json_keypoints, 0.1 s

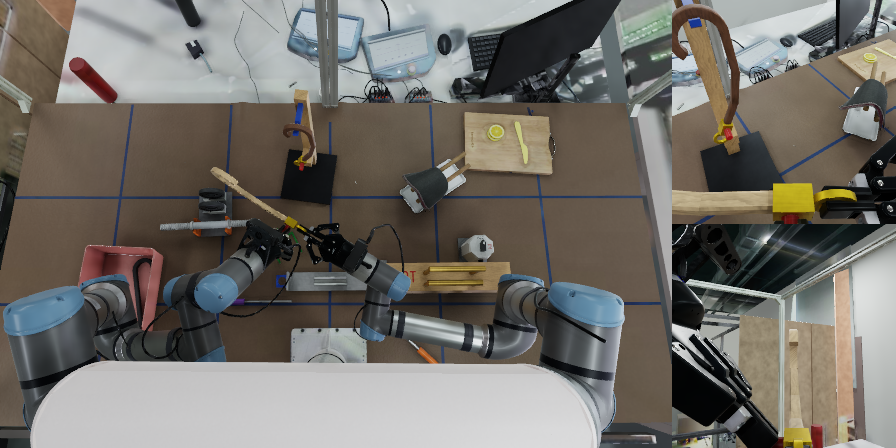R 383 62 408, 50 85 14, 86 -51 0, 7. L 377 110 419, 59 -36 -72, -52 -85 0, 12. Camera 146 -32 1460, 23 0 -97, -1 -100 0
{"right": {"points": [322.8, -40.1, 390.7, 371.3, 69.1, 407.7, 394.3, 55.6, 407.9]}, "left": {"points": [306.2, 153.4, 505.2, 368.4, 96.4, 418.5, 385.3, 123.8, 418.5]}}

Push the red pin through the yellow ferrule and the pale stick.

{"right": {"points": [322.3, -39.9, 390.8, 373.6, 67.7, 407.7, 390.9, 57.6, 407.8]}, "left": {"points": [304.6, 153.8, 507.2, 363.1, 90.3, 420.5, 387.8, 130.5, 420.6]}}
